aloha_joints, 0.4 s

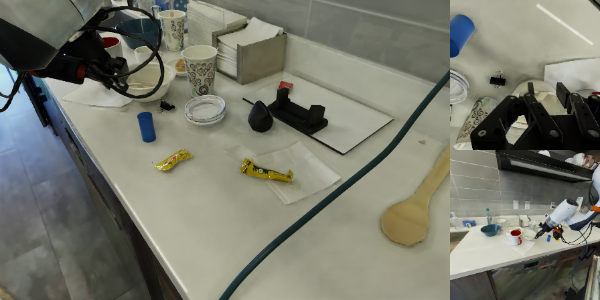R joints 43 6 -43 -149 -79 187 75, 480 114 74, 44 7 -89, -14 99 1, 37. Camera 69 -422 387, 67 40 -63, 51 -86 -1
[0.757, 0.108, -0.743, -2.605, -1.381, 3.268, 1.316, 0.43]

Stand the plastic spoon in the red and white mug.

[0.916, 0.212, -0.892, -2.550, -1.416, 3.336, 1.410, 0.43]
